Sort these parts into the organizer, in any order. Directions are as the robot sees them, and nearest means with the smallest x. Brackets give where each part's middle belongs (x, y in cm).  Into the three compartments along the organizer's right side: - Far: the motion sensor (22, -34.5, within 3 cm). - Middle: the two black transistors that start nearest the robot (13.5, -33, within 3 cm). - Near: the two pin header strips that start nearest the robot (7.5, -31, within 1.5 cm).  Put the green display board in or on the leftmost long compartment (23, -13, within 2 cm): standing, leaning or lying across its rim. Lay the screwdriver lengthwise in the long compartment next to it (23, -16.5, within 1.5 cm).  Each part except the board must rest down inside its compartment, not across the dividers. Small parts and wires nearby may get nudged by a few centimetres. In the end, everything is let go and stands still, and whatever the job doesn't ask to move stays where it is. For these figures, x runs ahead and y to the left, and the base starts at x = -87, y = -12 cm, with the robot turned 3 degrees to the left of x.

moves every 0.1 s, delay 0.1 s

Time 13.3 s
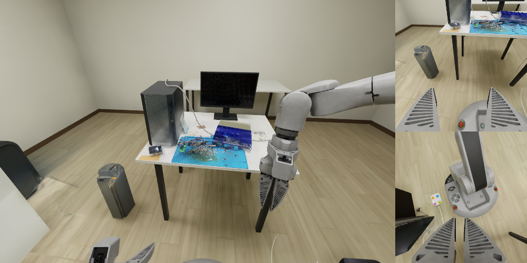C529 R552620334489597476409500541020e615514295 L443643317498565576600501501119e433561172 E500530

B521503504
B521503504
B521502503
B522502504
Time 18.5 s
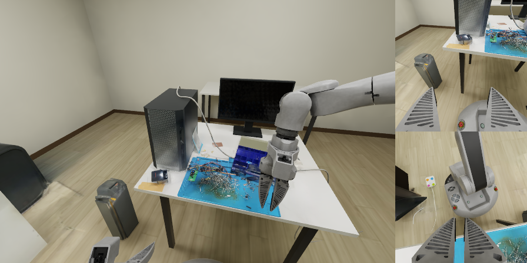C530 R557622335489597476409500541020e620517295 L448646318499565576600501501119e437563173 E500530

B522502504
B522503504
B522503504
B522503504
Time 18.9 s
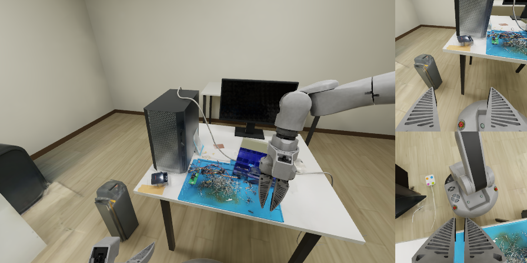C530 R556621336490597476409500540020e620515298 L447644319498565576600501502119e438562174 E500530

B522502504
B521502504
B521502504
B521502504
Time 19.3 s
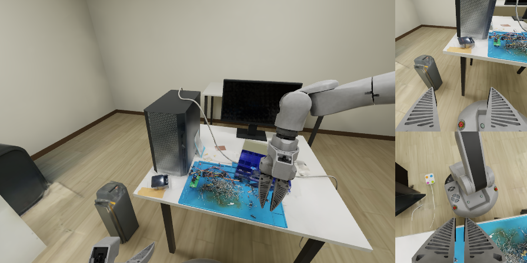C529 R557624338490597476408500540020e620518300 L448647320497565576600501502119e439565175 E500530

B521502504
B522502504
B522502504
B522502504
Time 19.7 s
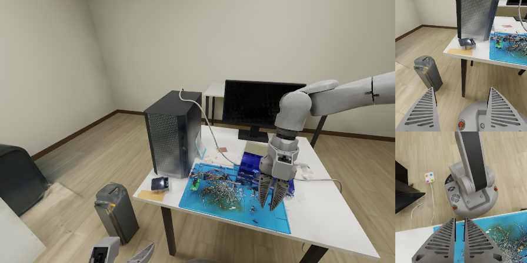C530 R559622335490597476408500540020e622516297 L450645318498565576600501502119e441563172 E500530

B522502504
B522502504
B522502504
B521502503
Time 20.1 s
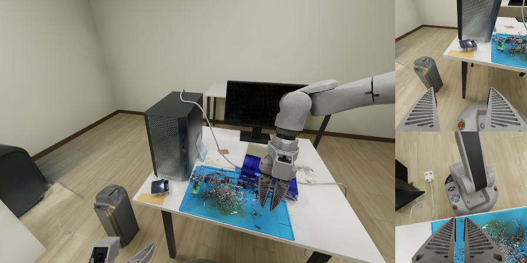C529 R558619336489597476409500541020e621513298 L449642319498565576600501502119e440559174 E500530

B521502504
B521503504
B521503504
B522503504
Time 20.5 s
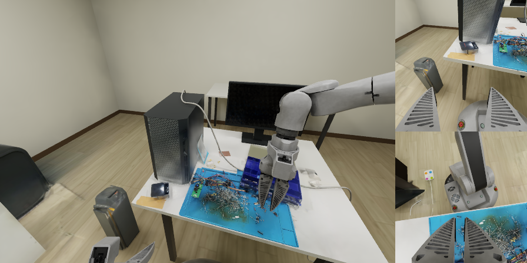C530 R559621339490597476409500540020e622515301 L450644322498565576600501502119e441562177 E500530

B522502504
B522502504
B522502504
B522502504
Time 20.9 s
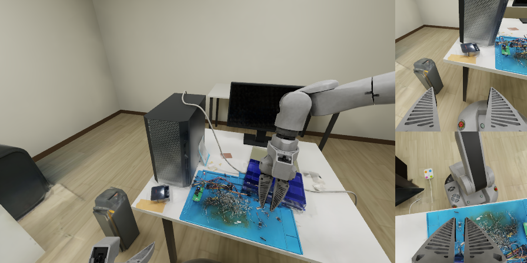C530 R559622335489597476409500541020e622516296 L450645318498565576600501502119e440563173 E500530

B522502504
B517502503
B512502501
B507502501
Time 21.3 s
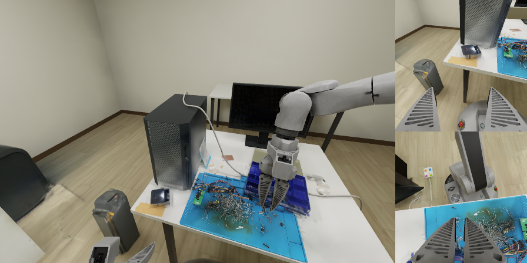C530 R555624332490597476409500540020e619518293 L446647315498565576600501502119e437565169 E500530

hold
hold
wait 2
R501506500503500499500
R502512500506499498500
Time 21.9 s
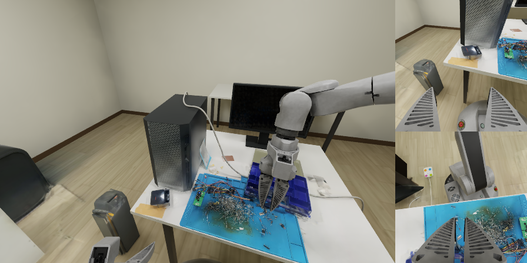C530 R558624335490597477409500541020e621517296 L449646319498565576600501501119e439564174 E500530

R502514500507499498500
R501508501504500499500e500488497
R501508501504500498500e499486498
R501508506508498497500
